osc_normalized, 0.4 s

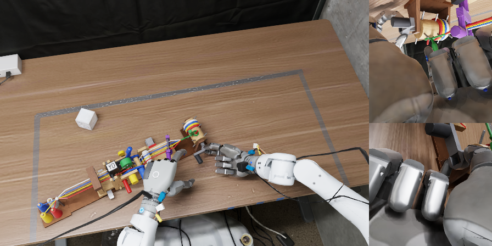R 487 -78 63, 38 92 -4, 4 2 100, 21, tips -60 -148 231, -57 -177 232, -30 -145 134, -9 -147 131, 10 -153 122. L 423 5 96, 34 -49 -80, 93 9 35, 77, tips -72 125 225, -72 216 225, -30 153 127, -9 155 123, 10 160 115. Camera 47 80 1131, 46 -9 -88, -19 -98 0

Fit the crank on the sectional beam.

[0.043, 0.014, -0.003, 0.000, 0.000, 0.000, 1.00, 0.000, 0.000, 0.000, 0.000, 0.000, 0.000, 0.000, 0.000, 0.000, 0.000, 0.000, 0.000, 0.000, 0.000, 0.000, 0.000, 0.000, 0.000, 0.000, 0.000, 0.000, -0.68, 0.000, 0.000, 0.000, 0.000, 0.000, 0.000, 0.000, 0.000, 0.000, 0.000, 0.000, 0.000, 0.000, 0.000, 0.000]
